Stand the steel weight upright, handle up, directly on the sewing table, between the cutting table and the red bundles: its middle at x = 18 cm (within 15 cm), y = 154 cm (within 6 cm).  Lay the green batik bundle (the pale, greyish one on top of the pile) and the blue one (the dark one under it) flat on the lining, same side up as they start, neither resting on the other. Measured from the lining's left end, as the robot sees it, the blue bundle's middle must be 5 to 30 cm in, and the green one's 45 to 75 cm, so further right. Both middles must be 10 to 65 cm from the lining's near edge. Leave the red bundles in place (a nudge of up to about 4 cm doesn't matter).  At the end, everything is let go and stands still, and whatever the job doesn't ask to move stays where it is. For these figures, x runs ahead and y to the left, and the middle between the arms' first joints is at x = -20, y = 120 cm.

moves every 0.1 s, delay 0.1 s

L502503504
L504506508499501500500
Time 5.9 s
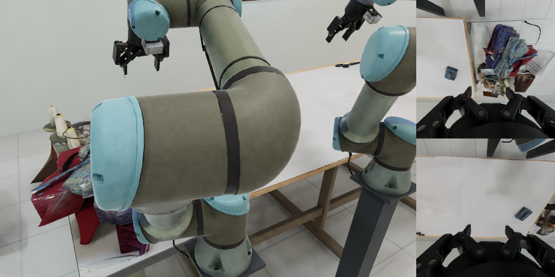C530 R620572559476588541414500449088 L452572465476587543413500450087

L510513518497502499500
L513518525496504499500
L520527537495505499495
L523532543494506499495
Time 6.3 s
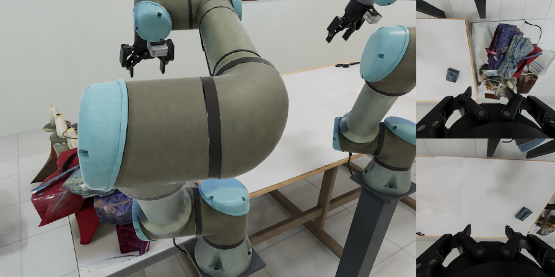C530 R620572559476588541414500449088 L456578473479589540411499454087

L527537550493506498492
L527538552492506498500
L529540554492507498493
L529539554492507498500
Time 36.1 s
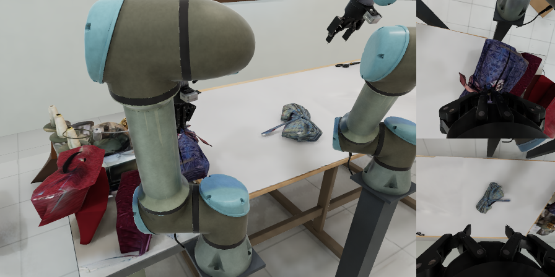C530 R620572559476588541414500449088 L481632485500600499424500435009

L562503547
L562503546501499500491
L560507544
L557511542
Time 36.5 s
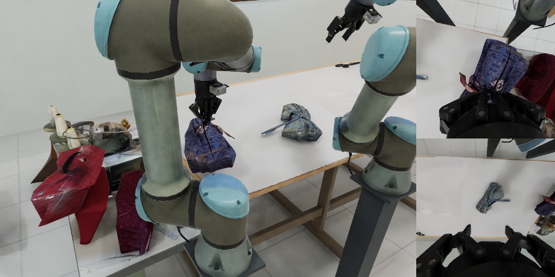C530 R620572559476588541414500449088 L503633502500600500424500434009

L548518536
L541521531
L530526522
L524528518
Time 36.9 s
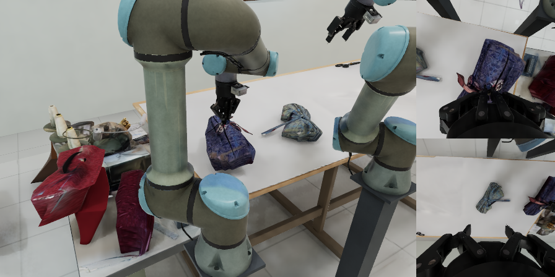C530 R620572559476588541414500449088 L517640513500600500424500434009

L513531511
L508531507
L503524502
L502517501
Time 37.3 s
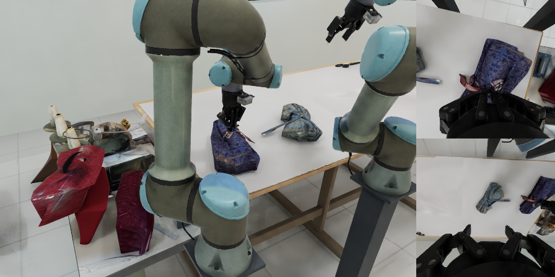C530 R620572559476588541414500449088 L521650517500600500424500434009

L501508500
L501504500
hold
hold
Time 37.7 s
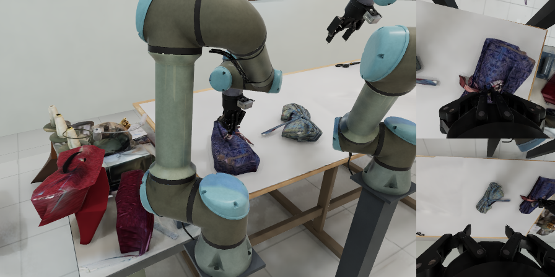C530 R620572559476588541414500449088 L521654517500600500424500434009

L501500500500499500514
L501500500500499500514
L500500500500500500514
L500500500499500500506
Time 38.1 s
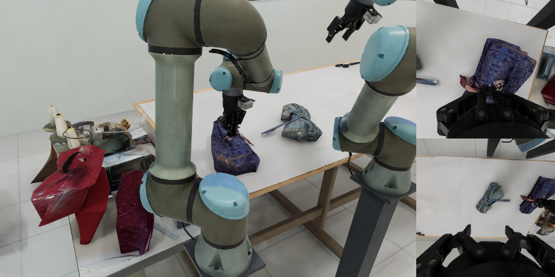C530 R620572559476588541414500449088 L522654517500600500425500434020

L500495500
L500490500
L499477500501500500511
L499468501501500500511
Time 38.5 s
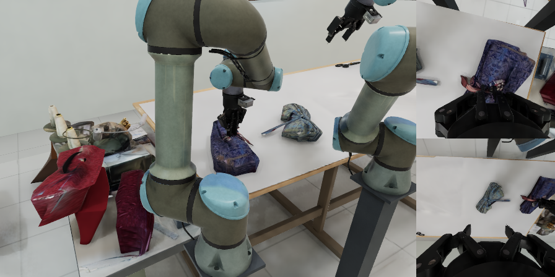C530 R620572559476588541414500449088 L522651517500600499425499434023

L499454501501500500523
L500447501500500500513
L500440501500500500525
L500440501500500500514
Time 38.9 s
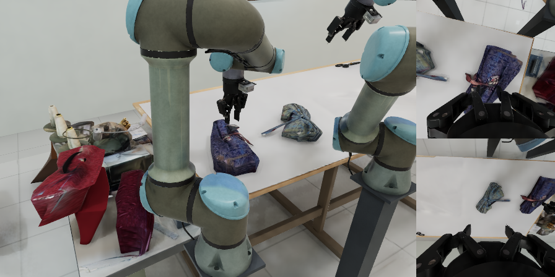C530 R620572559476588541414500449088 L522632517500600500425499434047

L499449501500500499521
L499458500500500499509
L499472500500500500511
L500479500
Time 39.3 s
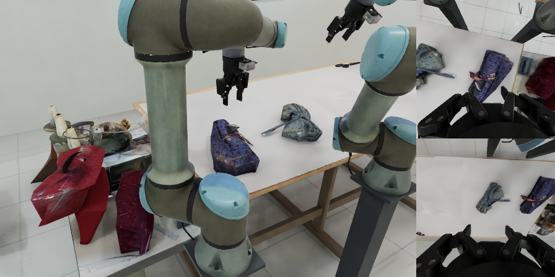C530 R620572559476588541414500449088 L522616517500600499425500434067

L500490501
L500495501
hold
hold
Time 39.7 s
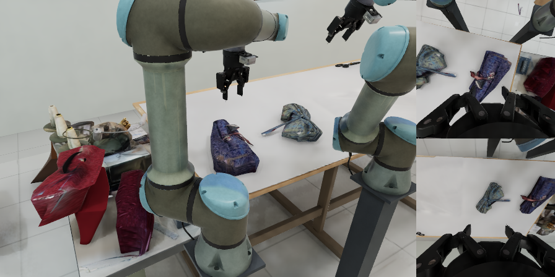C530 R620572559476588541414500449088 L521614517500600499425499434071

hold
hold
hold
hold
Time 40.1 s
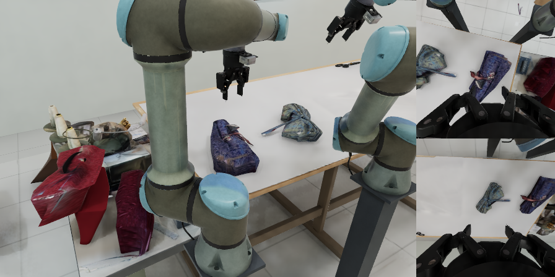C530 R620572559476588541414500449088 L521614517500600499425499434071

hold
hold
hold
hold
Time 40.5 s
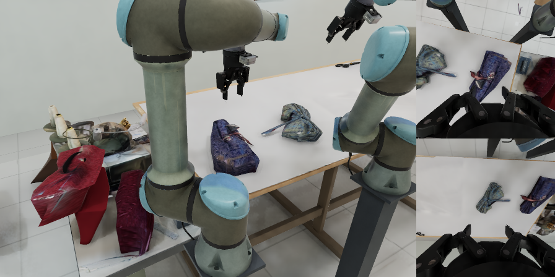C530 R620572559476588541414500449088 L521614518500600500425499434071

hold
hold
hold
hold
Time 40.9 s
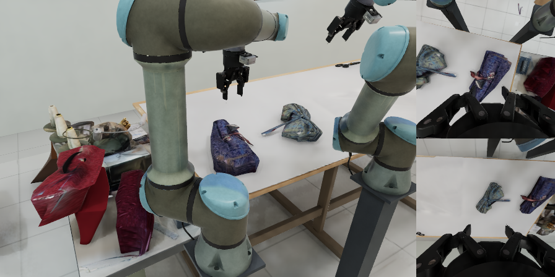C530 R620572559476588541414500449088 L521614518500600500425499434071

done
